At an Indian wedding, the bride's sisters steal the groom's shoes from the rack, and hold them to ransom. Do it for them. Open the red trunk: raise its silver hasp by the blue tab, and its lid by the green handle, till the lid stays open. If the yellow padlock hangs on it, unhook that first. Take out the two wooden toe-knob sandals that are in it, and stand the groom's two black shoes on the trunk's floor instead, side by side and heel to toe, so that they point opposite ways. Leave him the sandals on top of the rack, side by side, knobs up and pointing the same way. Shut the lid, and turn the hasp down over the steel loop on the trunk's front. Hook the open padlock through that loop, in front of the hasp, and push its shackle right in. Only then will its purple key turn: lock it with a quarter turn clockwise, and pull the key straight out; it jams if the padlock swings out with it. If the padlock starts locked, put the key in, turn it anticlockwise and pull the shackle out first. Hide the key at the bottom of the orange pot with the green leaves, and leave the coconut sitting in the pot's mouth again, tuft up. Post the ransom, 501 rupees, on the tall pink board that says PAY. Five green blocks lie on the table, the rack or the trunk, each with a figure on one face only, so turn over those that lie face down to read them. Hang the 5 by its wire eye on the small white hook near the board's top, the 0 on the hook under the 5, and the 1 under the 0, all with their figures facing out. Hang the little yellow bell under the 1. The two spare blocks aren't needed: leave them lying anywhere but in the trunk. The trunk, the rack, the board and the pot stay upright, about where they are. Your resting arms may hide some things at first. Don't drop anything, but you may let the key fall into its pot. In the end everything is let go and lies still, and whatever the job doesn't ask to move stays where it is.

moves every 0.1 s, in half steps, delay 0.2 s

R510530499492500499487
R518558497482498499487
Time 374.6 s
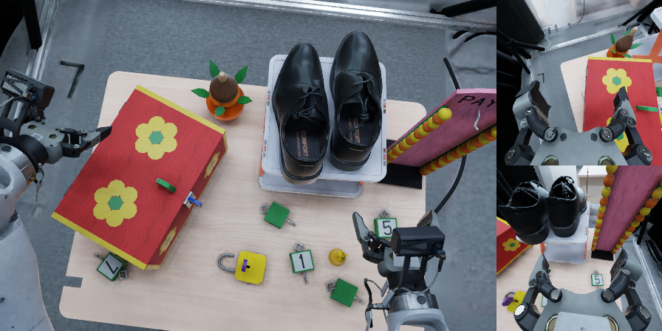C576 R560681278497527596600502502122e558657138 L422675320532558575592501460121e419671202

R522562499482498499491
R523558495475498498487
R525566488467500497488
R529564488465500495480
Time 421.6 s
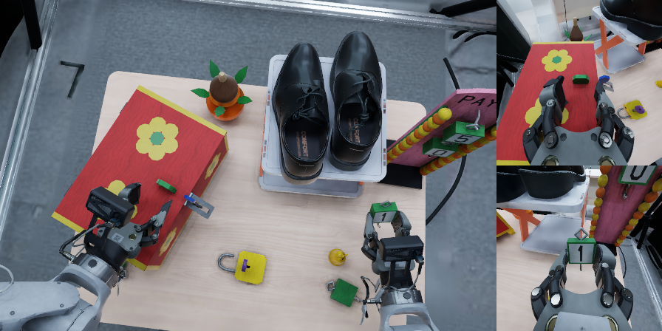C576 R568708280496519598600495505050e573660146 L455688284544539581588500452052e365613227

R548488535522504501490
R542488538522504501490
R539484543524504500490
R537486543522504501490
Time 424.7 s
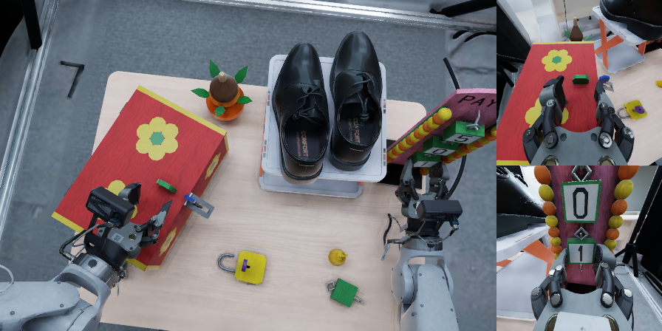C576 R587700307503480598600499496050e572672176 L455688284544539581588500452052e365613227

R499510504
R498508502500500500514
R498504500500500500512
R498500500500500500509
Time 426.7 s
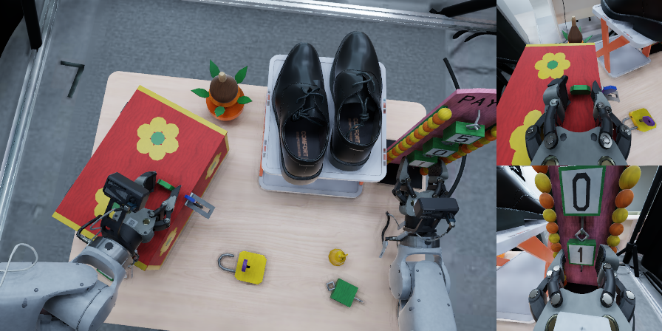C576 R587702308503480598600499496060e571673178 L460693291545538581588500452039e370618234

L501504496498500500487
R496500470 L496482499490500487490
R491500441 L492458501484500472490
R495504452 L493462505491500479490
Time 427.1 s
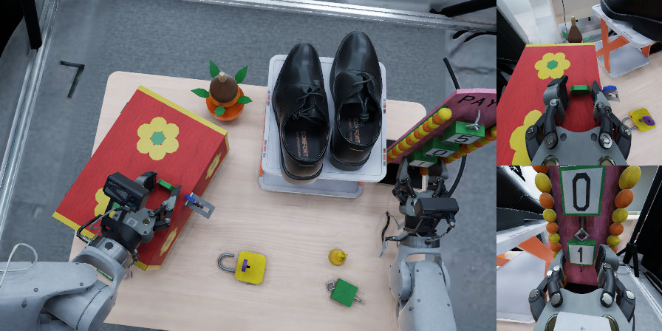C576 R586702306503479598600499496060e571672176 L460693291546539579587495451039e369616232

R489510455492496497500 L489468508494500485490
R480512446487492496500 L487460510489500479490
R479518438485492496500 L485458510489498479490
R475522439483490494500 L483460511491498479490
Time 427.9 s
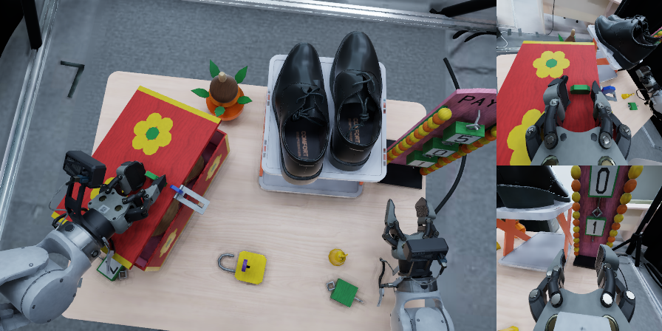C576 R577709283493497600600495507060e574665155 L456679292558536573580460455039e362605219

R474518447481490495500 L482468513491500481490
R468524434477488493500 L476464518489498479490
R482514458487492496500 L484476513494498489490
R482514460487492496495 L482476515496498488490
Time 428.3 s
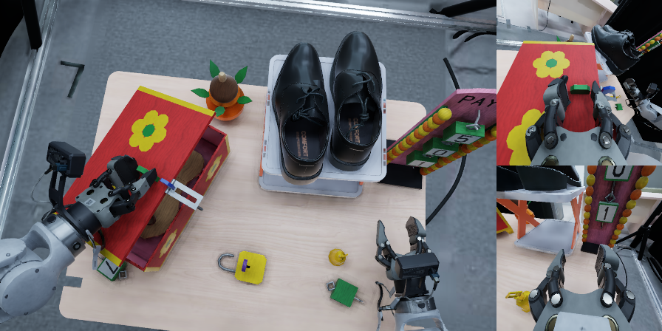C576 R572713273487510599599493514060e576659147 L453674294563534570574447459039e360602214

R474518449483490494495 L476470518493498481490
R468524434477488493500 L473468520491498477490
R482514458485492496500 L482480515496500488490
R476512463487492496500 L480480515496500488490
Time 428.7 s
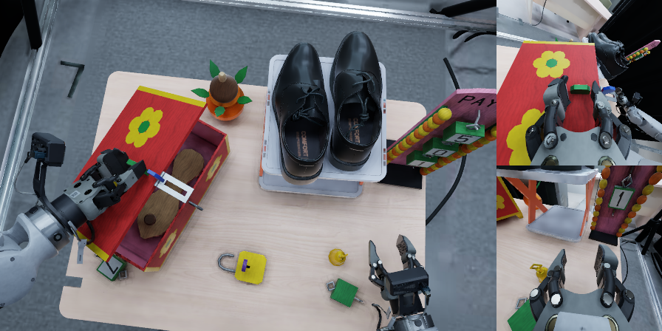C576 R567717263482522596598492521056e578653140 L449669296567530568567436463039e359600210

R465520455483490494500 L472474518491498481490
R457528444479490495500 L467470521491498479490
R445532458477490495500 L467474523491498479490
R436532475477492495500 L465476523491498479490
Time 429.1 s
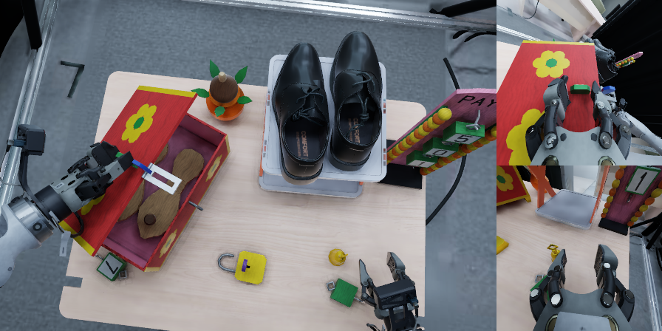C576 R561721255478533592596491527056e579648136 L446665298570527566559426467039e359599208

R431530484479492497500 L463476524491498479490
R456516492490496499500 L476484518494498489490
R484502500 L469484521491498483490
R498498502 L454478529486498472490
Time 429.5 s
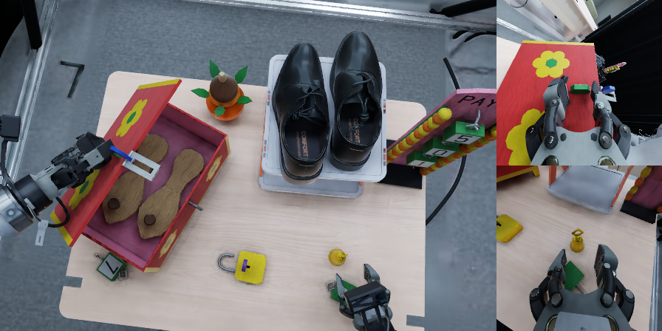C576 R550727250474547585594492533056e579646135 L441661300574522564548417473038e359599207

L444478534485498468490
L444482534485498470490
L444488534483498470490
L442492535483496468490
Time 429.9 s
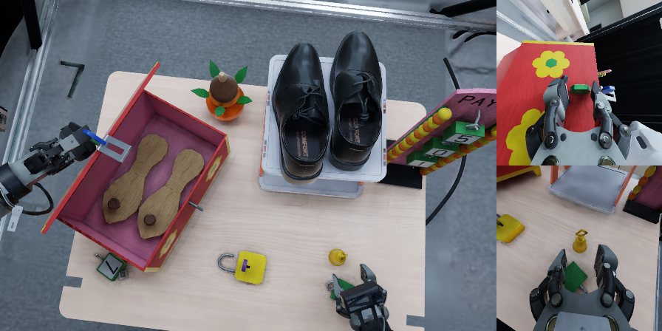C576 R550727250475547585594492532056e578647135 L432657305578512562528405484038e359599208

L442496535483496468490
L446500532485498470490
L463502522491498483490
L470504519492498487490
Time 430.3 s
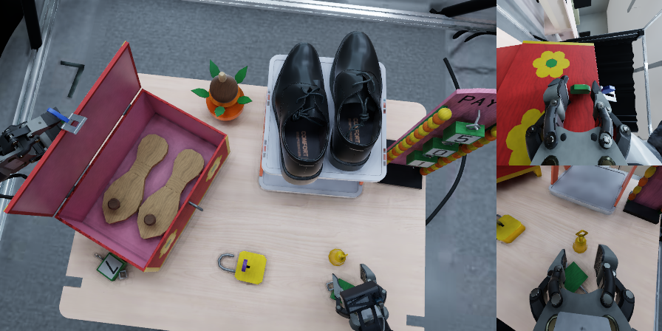C576 R550727250475546585594492532056e578647135 L422656311579502561504400497038e360601213

L468504519491498483490
L468506519492498485490
L478504513495498491490
L480504513495498493490e503516504
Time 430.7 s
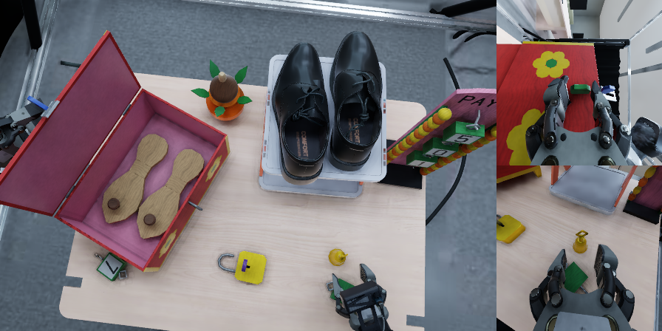C576 R550727250475546585594492532056e578647135 L417657314579497561493400503038e361604217

L481504511495498493490e502516502
L481504511497498492490
L483506509497498492490
L483504511497498492490
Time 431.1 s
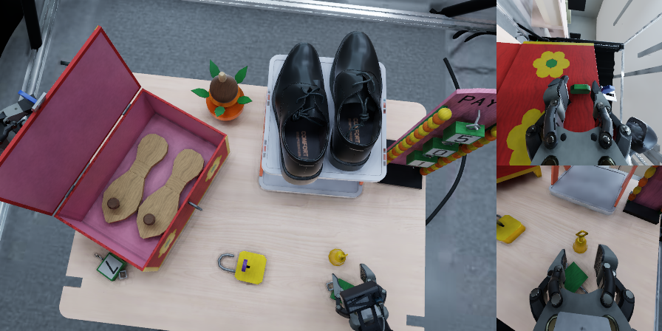C576 R550727250475546585594492532056e578647135 L414657316579494562487401507038e362606219

L483504511495498493490
L487504506497498496516
L492502503500498500516
L496500503500500500513
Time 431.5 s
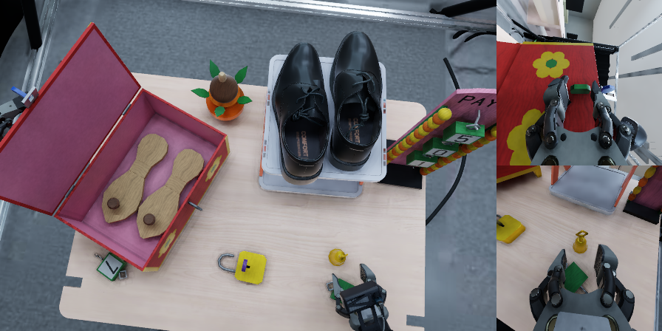C576 R550727250475546585594492532056e578647135 L412658317578492562483402509040e362607221

hold
hold
hold
hold
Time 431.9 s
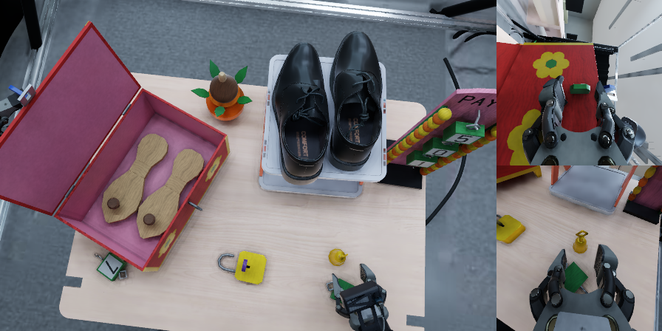C576 R550727250475546585594492532056e578647135 L412658317578492562483402509053e362608221

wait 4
R496510513500498500500
R493518523500496500500
R494520527
R495516523498496500500
R496510511
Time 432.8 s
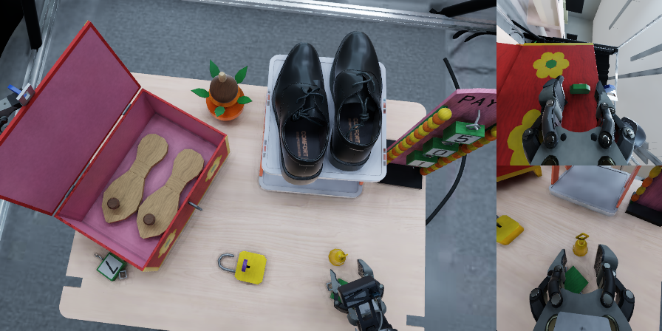C576 R549729254473546585594492534056e578650137 L411658317578492562483402509053e362608221

R499508508
R497512508
R498512510
R496512511
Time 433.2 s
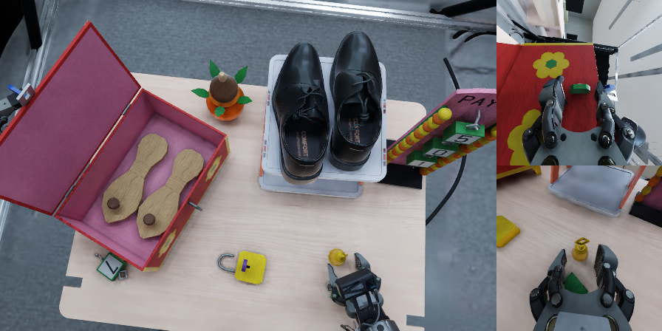C576 R548731256472546584593493535056e578652140 L411658317578492562483402509053e362608221

R496512511
R495510509
R498506502500500500462
R500504500500500500462
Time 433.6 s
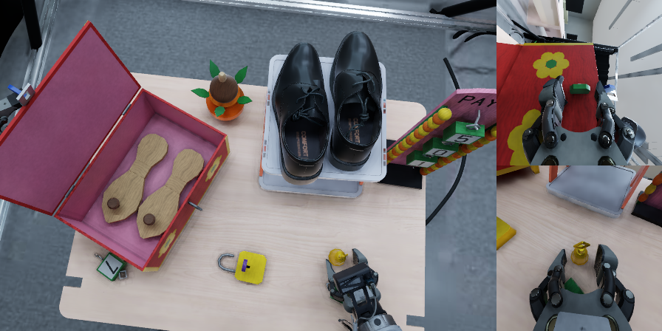C576 R547733259472546584593493535056e577654142 L411658317578492562483402509053e362608221

R500502498500500500474
R498502498500500498488
R498502498500500500488
R500502498498500500488
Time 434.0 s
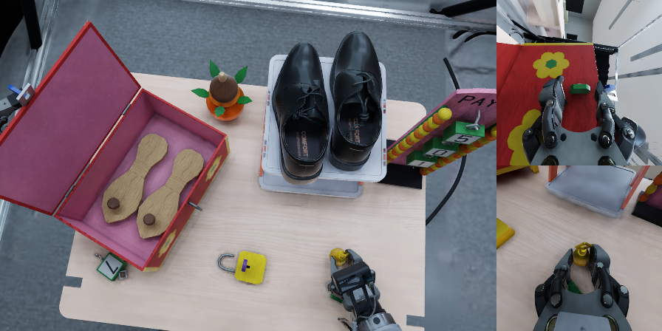C576 R547733259472546584593492535030e577655142 L411658317578492562483402509053e362608221

hold
hold
hold
hold
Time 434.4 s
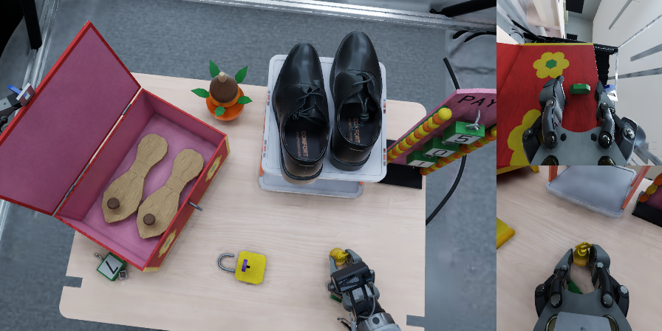C576 R547733259472546584593492535030e577655142 L411658317578492562483402509053e362608221

R507478505500504500490 L474504488
R514454512 L446508474500500502500
R512454514504504501490 L446508480
R529474530506510501490 L459508470500500512500
R543490544504516501490 L467504454503504518500
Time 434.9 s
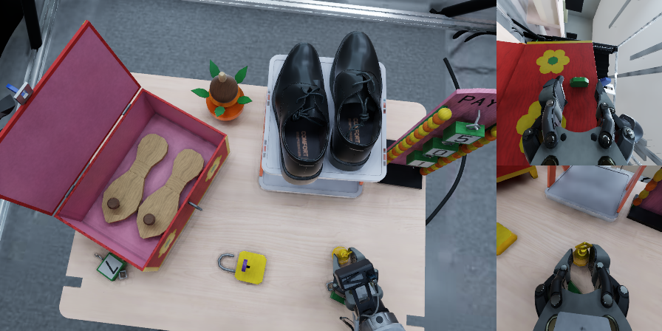C576 R549727260474546585594493533030e577654141 L404659314578492562483402509053e361606219

R555492557506520501490 L460502447503504520500
R555492559506520501490 L464502445503506522500
R555492559506520501490 L465500440504506524500
R553490559506520501490 L467498442504506524500
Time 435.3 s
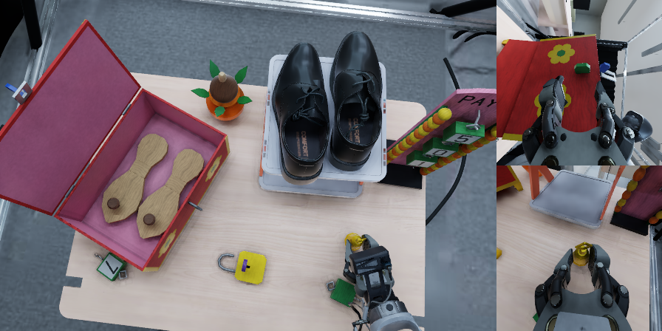C576 R558726269483544588597493522030e576657144 L397660304581503559498400508053e360602212

R553492557506520501490 L469498442504506524500
R555492557506520501490 L471498440505506523500
R555492557507520503490 L471498440505504523500
R553490559507520503490 L485498438504506524500
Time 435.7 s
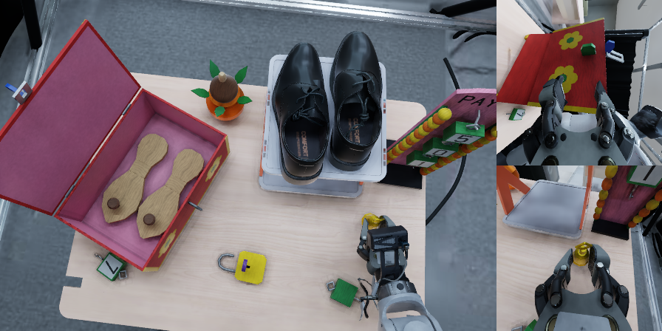C576 R570725281496540592600494507030e572663151 L390661290582517555518402504053e359594202

R553490559506520501490 L499494437505508523500
R553490559506520501490 L507492440507508521500
R548494562504522501490 L521494452505508521500
R542496567504522499490 L537494462505510523500
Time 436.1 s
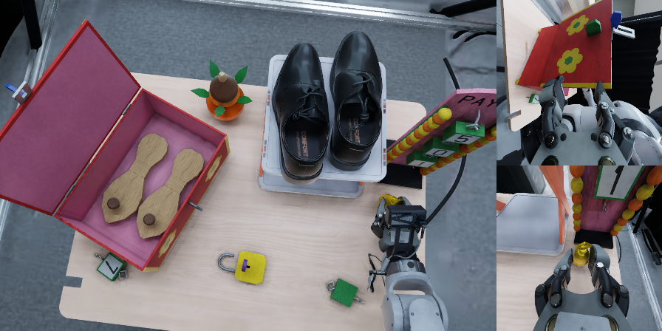C576 R580724292509537592600495493030e570668160 L390661278581529551534406499053e360587193

R534496568504520499490 L544490469505510521500
R516498542502510500490 L550490470506510525500
R502496516 L560492471509512531500
L569490478511514533500e522480444
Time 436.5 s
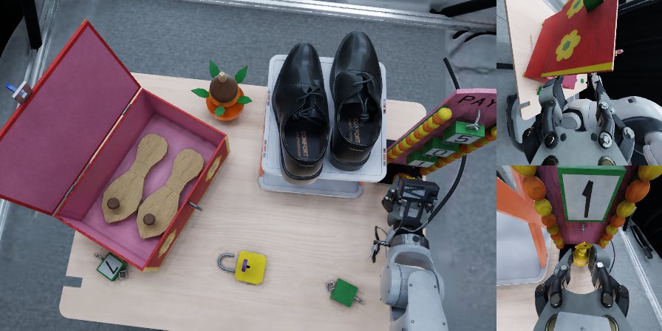C576 R586723302519536592598494482030e567672167 L397661272578541547549413495053e363581185

L571488486511514533500e519486451
L569486502513514530500
L564490511513516530500
L560500523513518532500
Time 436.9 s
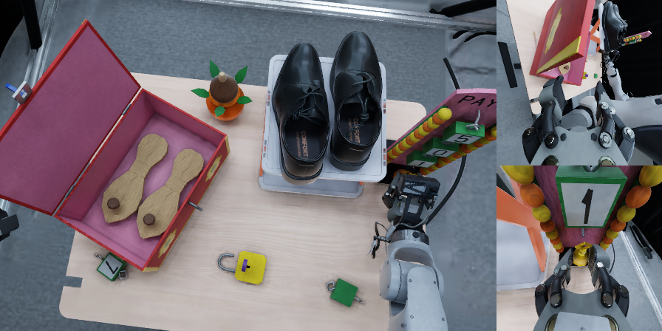C576 R586723302519536592598494482030e567672169 L410661269570557544568428485053e366578178

L557506532513518532500
L558516536513518530500
L558524538512518529500
L554534539510518527500
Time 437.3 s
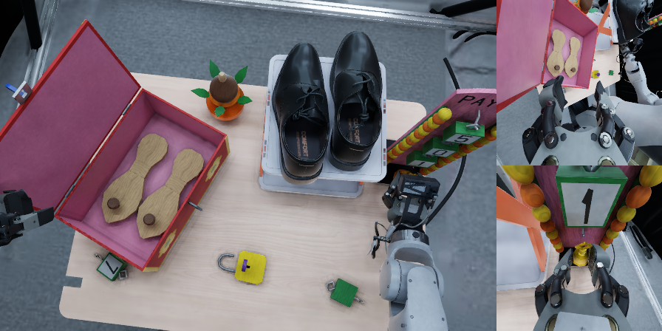C576 R586723302519536592598494482030e567672169 L419664275559570541581449472053e364580182

L550542537510516525500
L538538527507512519500
L534542525504508516500
L527552530505506519500
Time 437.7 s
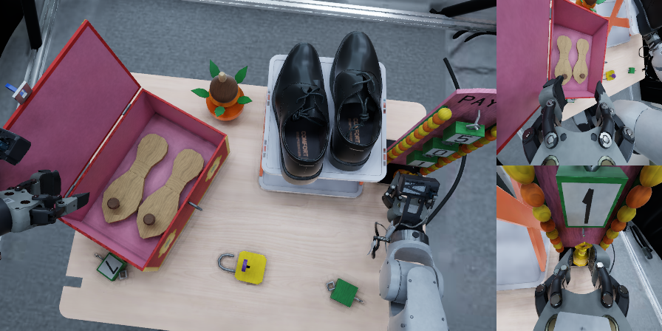C576 R586723302519536592598494482030e567672169 L427672282549577541586466461053e360587194

L527558534505506519500
L519536519501504510500
L517536520501504510500
L513552530505504518500
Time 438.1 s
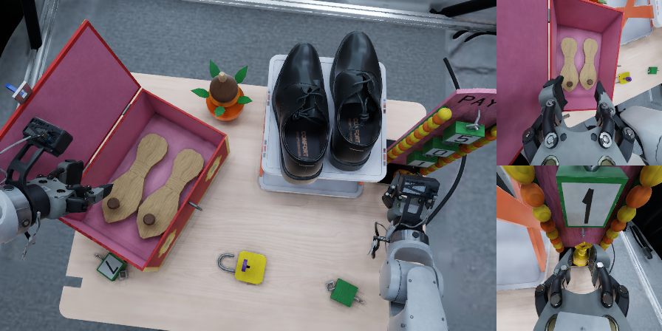C576 R586723302519536592598494482030e567672169 L432682288541581541588477458053e359596207

L523562533505506518500
L515540518501502510500
L513540518501502510500
L513552530505502518500
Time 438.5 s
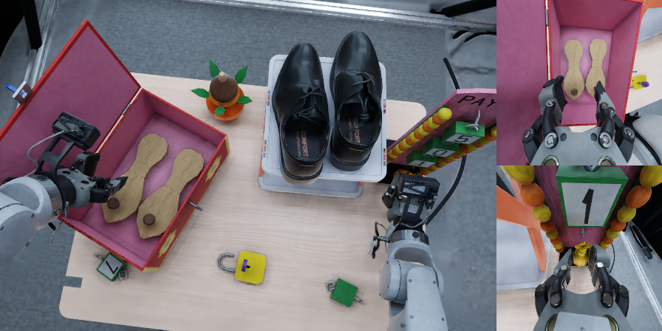C576 R586723302519536592598494482030e567672169 L434692294533584543589488455053e361604217

L519558532505504518500
L515540520501504510500
L507534517501502508500
L501532520503502510500e515534518
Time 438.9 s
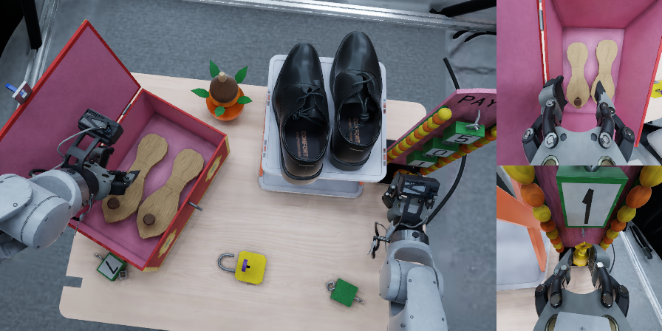C576 R586723302519536592598494482030e567672169 L436701299524586545589499454053e364611225

L502530516501502510500e514532516
L502524514501500506500
L504518514503500504500
L501516510503500504500
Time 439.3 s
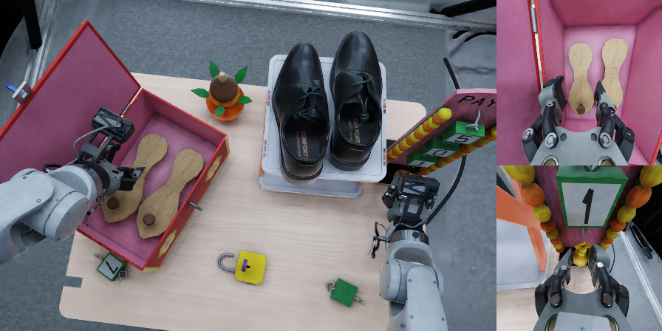C576 R586723302519536592598494482030e567672169 L436707303519587546588505453053e367616228

L501514508501502504500
L499512508501502504500
L501510508501500504500
L501510508503500504500
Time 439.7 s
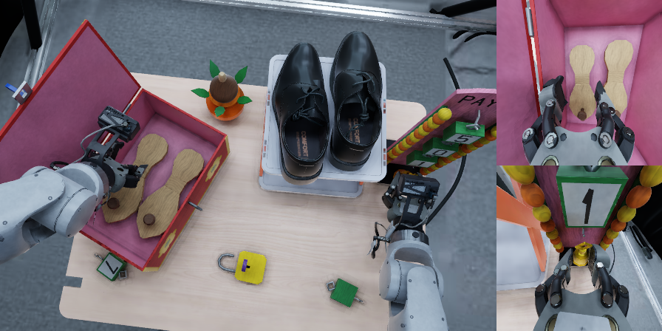C576 R586723302519536592598494482030e567672169 L436710305517587547588508453053e368619230

L501508506
L501504504
hold
hold
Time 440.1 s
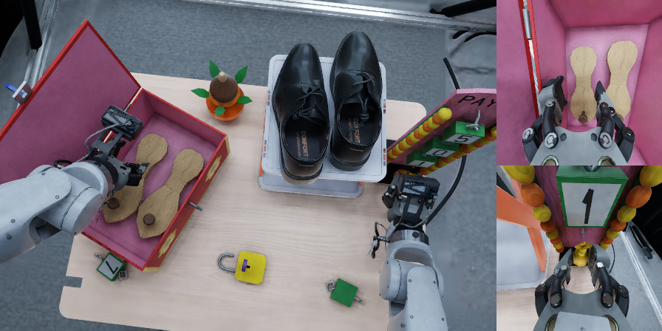C576 R586723302519536592598494482030e567672169 L436711306516587547588510453053e369620232

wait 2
R504502514
R508502525
R508502527
R505504521
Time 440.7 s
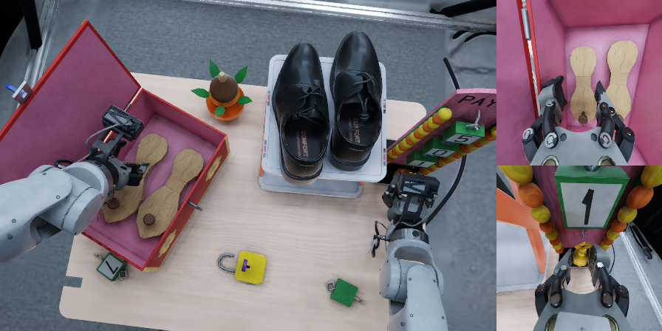C576 R587723304519535592598494482030e567673170 L436711306516587547588510453053e369620232

R502506516
R499504510
R501508508
R501510510
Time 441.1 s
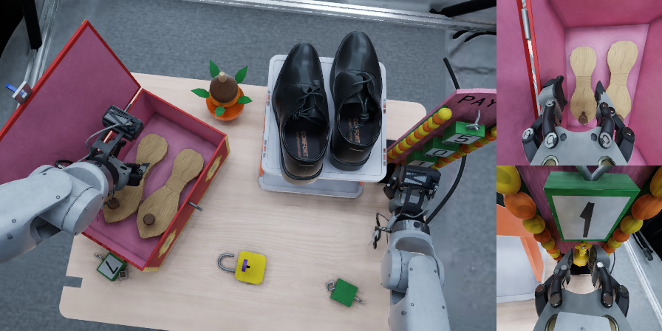C576 R587724307519535592598494482030e567673174 L436711306516587547588510453053e369620232

R501508508
R501508508
R501510506
R501508504500500500517
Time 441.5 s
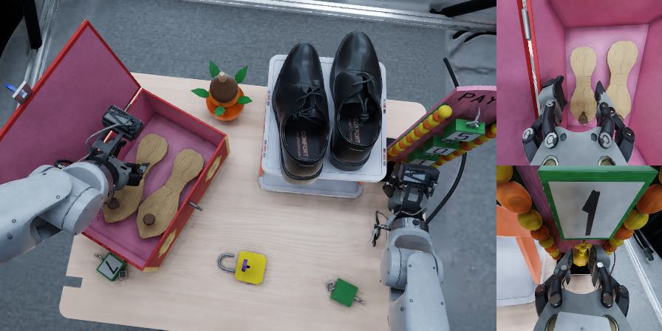C576 R588726308519535592598494482030e567674175 L436711306516587547588510453053e369620232

R498506502500500500517
R498504500500500500514
hold
hold
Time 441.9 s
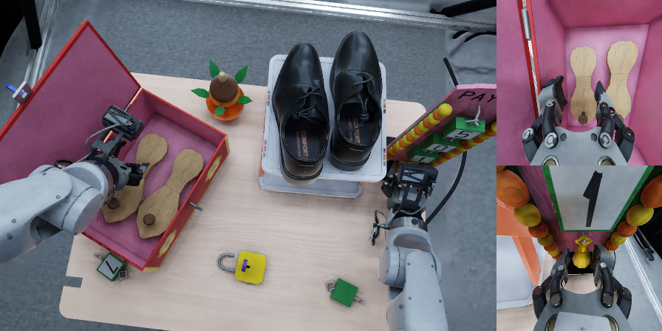C576 R587726309519535592598494482045e567674176 L436711306516587547588510453053e369620232

hold
hold
hold
hold
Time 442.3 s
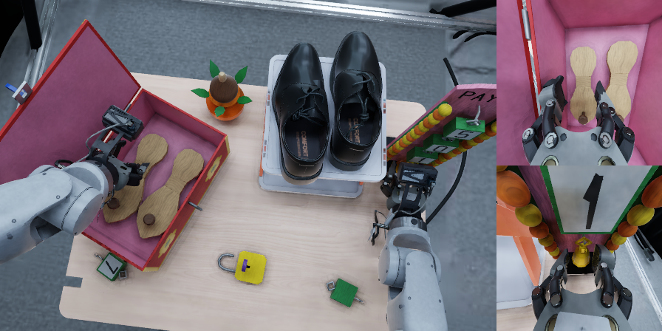C576 R587726309519535592598494482046e567674175 L436711306516587547588510453053e369620232

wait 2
R496500470
R491500441
R496502448
R499470464486496502500
R498432470478492503500
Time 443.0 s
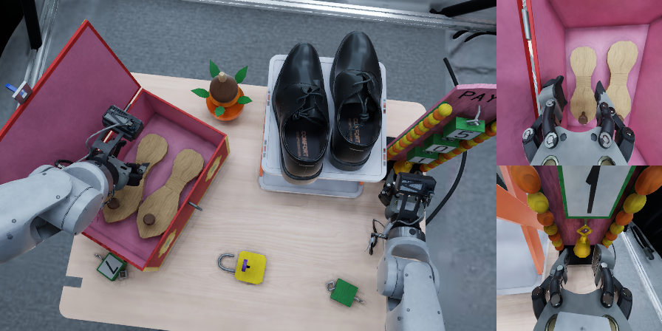C576 R585727300518538591598495483046e568672169 L436711306516587547588510453053e369620232

R495396477474488500500
R489390479467486499500
R484376486467486499496
R482376488467488499500
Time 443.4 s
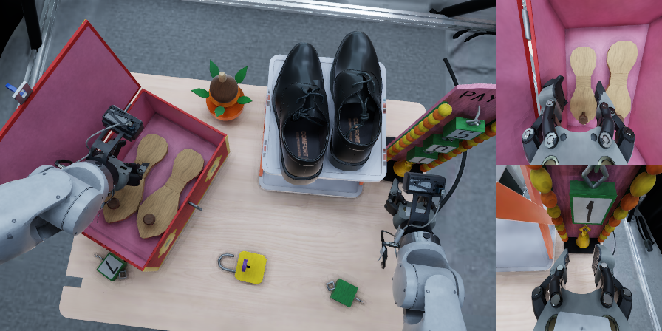C576 R582710294510559580600494492045e575669166 L436711306516587547588510453053e369620232

R467376493472488500495
R453380495474488500500
R433390496472486502500
R421398498470484504500
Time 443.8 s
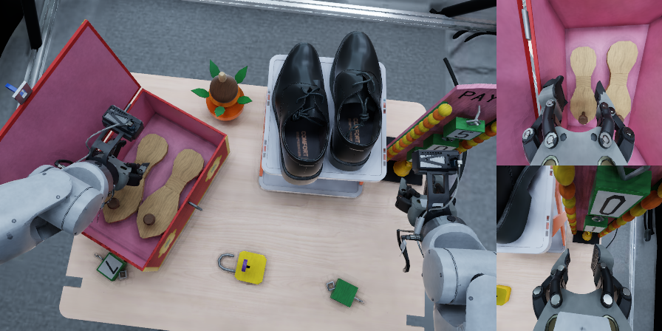C576 R576692290504576565600495500041e586664177 L436711306516587547588510453053e369620232

R416402504471484506495e682332649
R440408503469484494500
R460428516473490492495e585312637
R455438525473494494500e535340628
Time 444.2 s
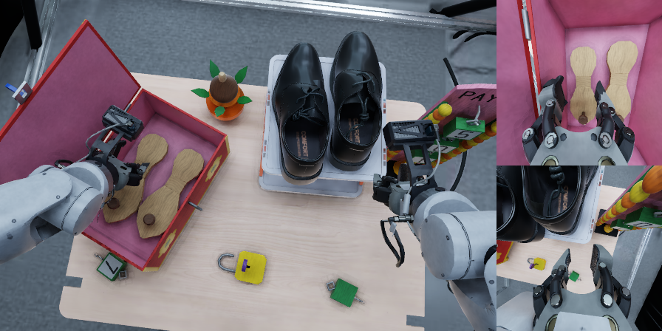C576 R557676289491588546599504512037e604648201 L436711306516587547588510453053e369620232

R454440533475496494500e504356623
R470452531483498494500e494394586
R461460536485498494500e476412582
R449472536481498497500
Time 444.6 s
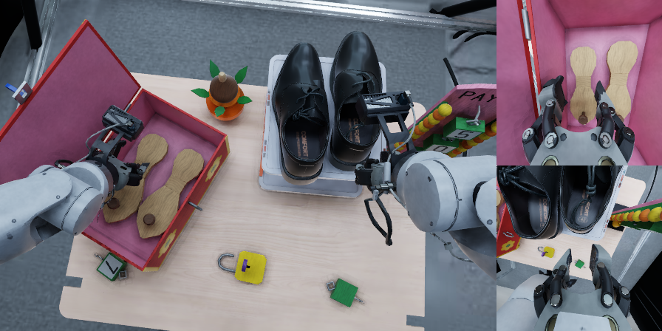C576 R548667291491595530599505515035e609624222 L436711306516587547588510453053e369620232

R437474536479496497500
R455480525488498498500
R455486523489502496500
R443492523483504494500e436440558
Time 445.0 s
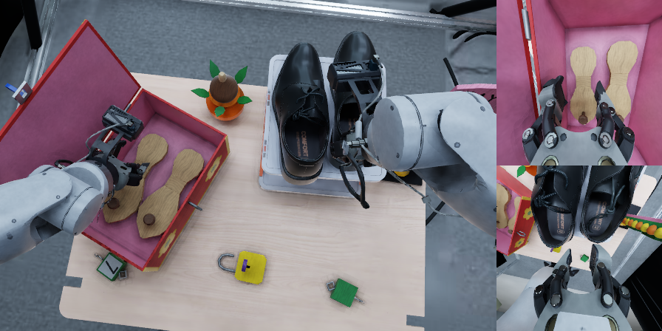C576 R538663297492598518599505516035e601610237 L436711306516587547588510453053e369620232

R433490526483502492500
R453488523489502494500
R460492514491504495500
R463494511491506495500
